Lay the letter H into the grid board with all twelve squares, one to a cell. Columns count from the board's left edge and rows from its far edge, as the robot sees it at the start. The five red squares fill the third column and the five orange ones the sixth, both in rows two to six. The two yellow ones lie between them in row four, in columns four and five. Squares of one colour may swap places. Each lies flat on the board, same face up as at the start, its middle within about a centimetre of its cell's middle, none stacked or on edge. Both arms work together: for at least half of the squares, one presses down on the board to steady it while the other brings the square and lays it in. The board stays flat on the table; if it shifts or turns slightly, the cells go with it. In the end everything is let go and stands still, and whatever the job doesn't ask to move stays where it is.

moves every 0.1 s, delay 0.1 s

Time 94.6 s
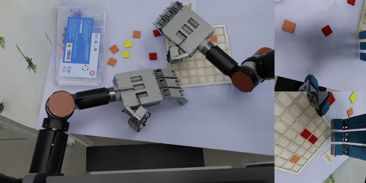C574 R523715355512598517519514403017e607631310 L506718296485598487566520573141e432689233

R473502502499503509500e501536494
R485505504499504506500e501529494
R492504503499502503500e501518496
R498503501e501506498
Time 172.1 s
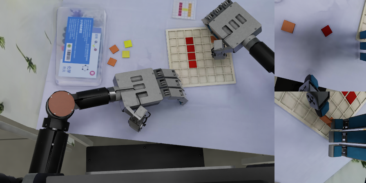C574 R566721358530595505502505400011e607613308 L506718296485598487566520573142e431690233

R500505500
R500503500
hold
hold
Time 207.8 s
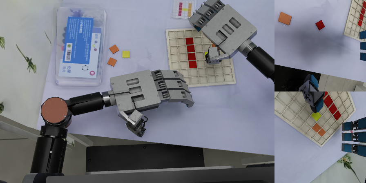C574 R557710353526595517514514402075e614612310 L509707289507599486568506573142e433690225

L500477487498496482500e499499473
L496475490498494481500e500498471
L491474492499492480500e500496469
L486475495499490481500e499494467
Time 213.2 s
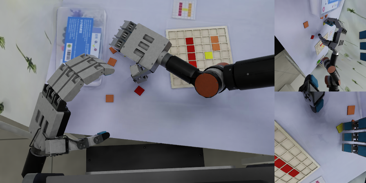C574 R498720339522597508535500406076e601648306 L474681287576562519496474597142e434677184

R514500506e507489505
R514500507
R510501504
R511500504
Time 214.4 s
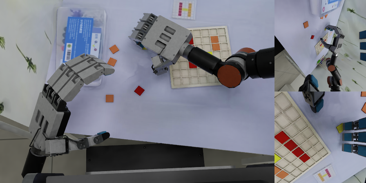C574 R514720345522597508535500406076e614641310 L474681287576562519496474597142e434677184

R513500506
R514500505
R513500505
R512500505
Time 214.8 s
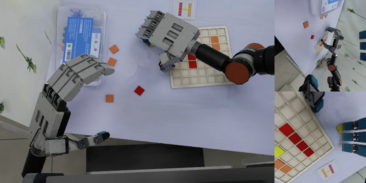C574 R520720348522597508535500406076e618640310 L474681287576562519496474597142e434677184

R513500505
R513500505
R512500505e505493501
R511500505e503493501
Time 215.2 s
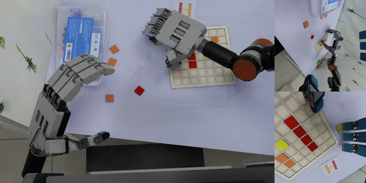C574 R524720350522597508535500406077e621639311 L474681287576562519496474597142e434677184

R510500504
R508501503
R505500502
R503500502
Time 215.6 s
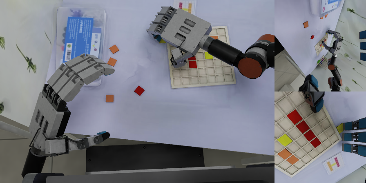C574 R528720351522597508535500406077e623637311 L474681287576562519496474597142e434677184

R501500501
R500496500
R500492500
R498489502500500500534
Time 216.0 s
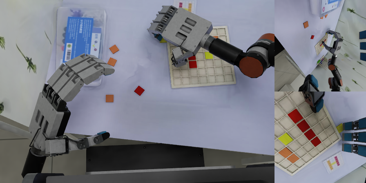C574 R528719351523597508535500406077e624636311 L474681287576562519496474597142e434677184

R496488503500500500534
R495487503501500500514
R495489502
R497495500
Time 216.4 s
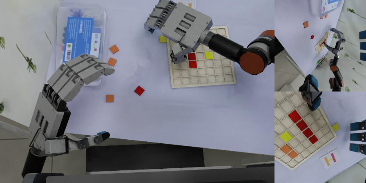C574 R527714353523597509535500406108e623633312 L474681287576562519496474597142e434677184

R500498500
hold
hold
hold
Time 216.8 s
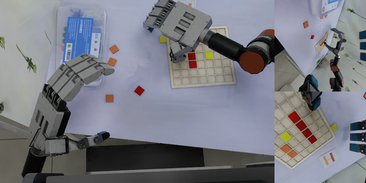C574 R526713352523597509535500406108e622633311 L474681287576562519496474597142e434677184

hold
R495501498e498503500
R484501492500500502500e492510499
R470502484501500504500e485519498
R460502478501501505500e478528495
R456502472500503506500e474533492
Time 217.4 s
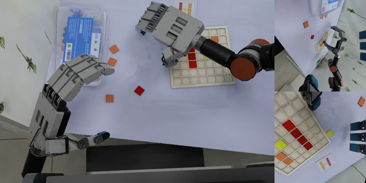C574 R515713347518598511534504406109e617640310 L474681287576562519496474597142e434677184

R457503470499505505500e471535489
R461504468497506503500e470535486
R467504468496507502500e471532483
R474505470495507500500e473528483
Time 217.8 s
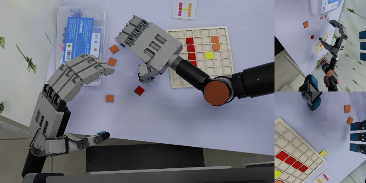C574 R500715334515599507524503403109e606654304 L474681287576562519496474597142e434677184

R481505473495505499500e477523484
R487504478495504499500e484517487
R493503486497503499500e490510492
R496501494e496503497
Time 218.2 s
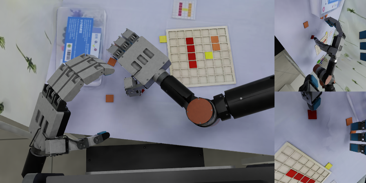C574 R495716325518598501518497402109e598662299 L474681287576562519496474597142e434677184

hold
hold
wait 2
R499505503
R498510506
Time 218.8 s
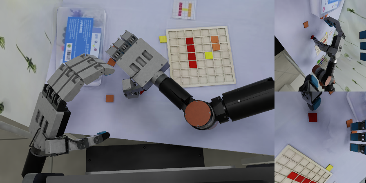C574 R494717325518598500517497402109e597662298 L474681287576562519496474597142e434677184

R499507504e495489505
R500504501e495486506
R500504501
R500503501
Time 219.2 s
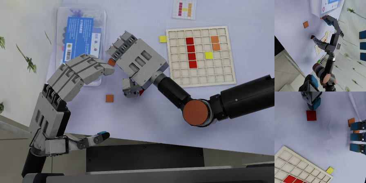C574 R493720326518598500517497402109e595660299 L474681287576562519496474597142e434677184

hold
R505501501e503492505
R510501502e507490507
R513500504
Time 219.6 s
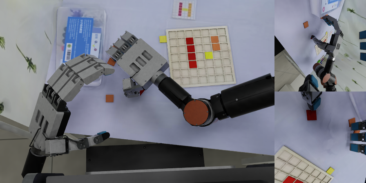C574 R494720326517599500517497402110e596658300 L474681287576562519496474597142e434677184

R514501504
R514501504
R514501504
R512500504
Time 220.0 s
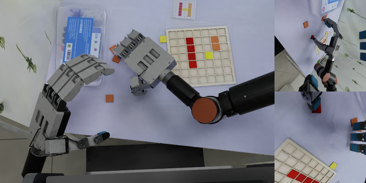C574 R500720328517599500518497402111e601657302 L474681287576562519496474597142e434677184

R512500504
R513501503
R513501503e510491506
R514500504e510490506
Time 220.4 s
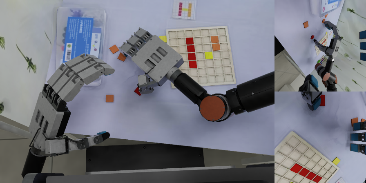C574 R505720329517599500518497402112e606656304 L474681287576562519496474597142e434677184

R515499505
R514500504
R513501504
R513501504
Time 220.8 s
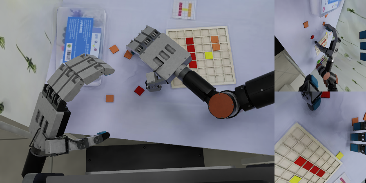C574 R511720331517598500517497402112e611653306 L474681287576562519496474597142e434677184

R514500504
R514500504
R514500504
R514501504
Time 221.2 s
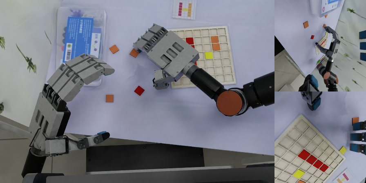C574 R517720333517598500517497402111e616652307 L474681287576562519496474597142e434677184

R514501504
R514500504
R514500504
R514500503
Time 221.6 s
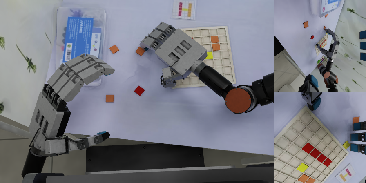C574 R523720335517598500517497402112e621650307 L474681287576562519496474597142e434677184

R514500504
R513501504
R507500502
R502500501
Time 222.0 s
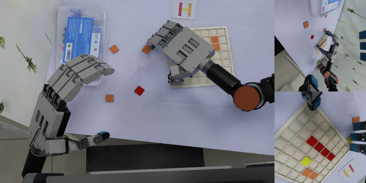C574 R527720336517598500517497402112e625649308 L474681287576562519496474597142e434677184

R501496500
R501492500
R496493505501501500460
R492494508501502499460
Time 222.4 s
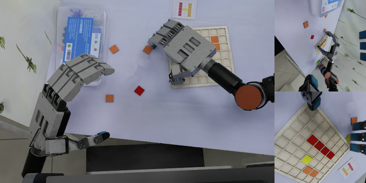C574 R527719336518598500517497402089e625648308 L474681287576562519496474597142e434677184

R491494508501502499460
R491493509502502499460
R491493509502502499500
R490493508502502500495
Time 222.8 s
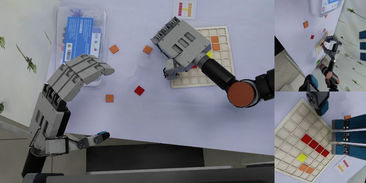C574 R524716340520598502514499401024e620647308 L474681287576562519496474597142e434677184

R490498508502503499492
R490502509502503499500
R490502509502502500500
R491502509502502499500e483499499
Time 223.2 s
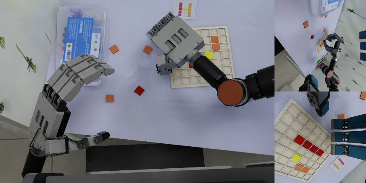C574 R520715344521598504510502400017e614648308 L474681287576562519496474597142e434677184

R490503508502503499500e482499499
R491501507
R492502506502502499500
R491502509502503499500
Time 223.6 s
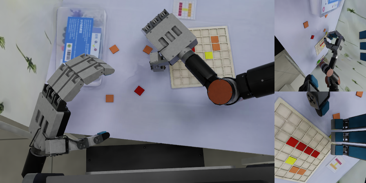C574 R516716347522597506506505400017e608648307 L474681287576562519496474597142e434677184

R490503508501502499500
R492502507502502499500
R492502506502502500500
R492502506501502500500
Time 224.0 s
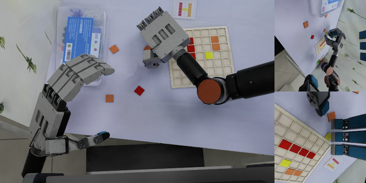C574 R512717351524597508502508400018e602650305 L474681287576562519496474597142e434677184

R494501505
R495501504501501499500
R495501505
R495501504501501500500
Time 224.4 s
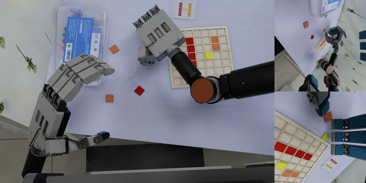C574 R509718353525596509500509400018e598651303 L474681287576562519496474597142e434677184

R496501504
R496502503501501500500
R497501503
R497501502501501499500
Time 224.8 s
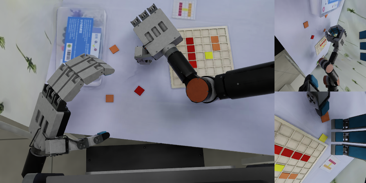C574 R508719355525596510499511401018e595652302 L474681287576562519496474597142e434677184

R497501502
R497500502
R498500502
R498501502501501500500
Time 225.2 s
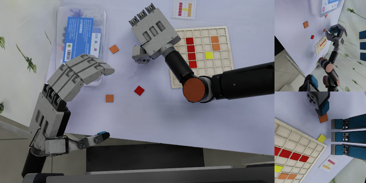C574 R506719356526596511498512401018e593652301 L474681287576562519496474597142e434677184

R498501502
R497500501
R498500501
R498501501
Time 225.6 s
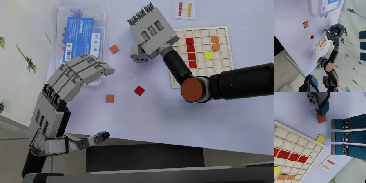C574 R506719357526596512497513401018e592653301 L474681287576562519496474597142e434677184

R498501502500501500500
R499500502
R498500501
R498500501501501499500
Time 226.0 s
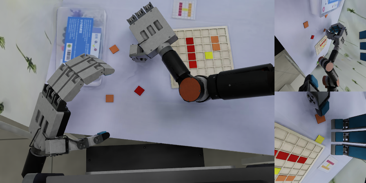C574 R505719357526596511496513401018e591653300 L474681287576562519496474597142e434677184

R498500501
R498501501
hold
hold
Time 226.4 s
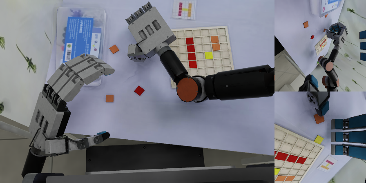C574 R504720358527596512496514401018e589654299 L474681287576562519496474597142e434677184

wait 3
R501504505500501500500
R502509509500503500500
R502510509500503500500
R501506505
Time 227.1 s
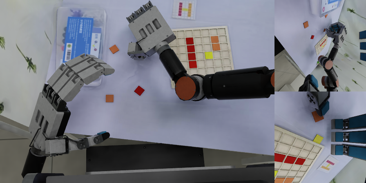C574 R505723361527596511493514401018e587655298 L474681287576562519496474597142e434677184

R501504501
R500504500
R500503500
hold
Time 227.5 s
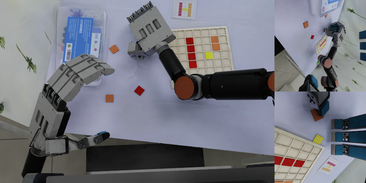C574 R505724361527596511492514401018e586656297 L474681287576562519496474597142e434677184

R502500500
R504500501
R505500501500498500500
R505500501500495500500
